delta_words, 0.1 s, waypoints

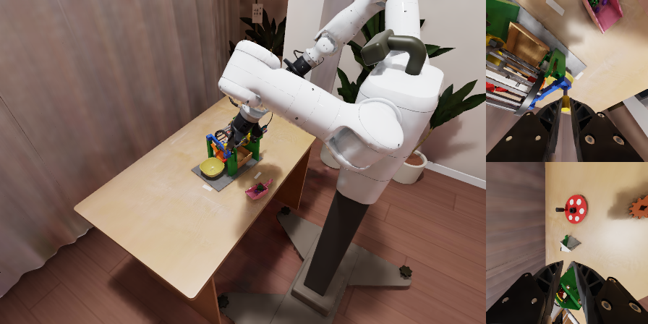R 175 635 1172, -66 75 2, 70 64 -32, 17. L -62 674 798, -51 86 2, -5 -1 -100, 14. Camera 856, 0 69 72, 100 0 0

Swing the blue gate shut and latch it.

R right 0 tipleft 1 close 1 L right 7 away 7 ccw 1 close 14
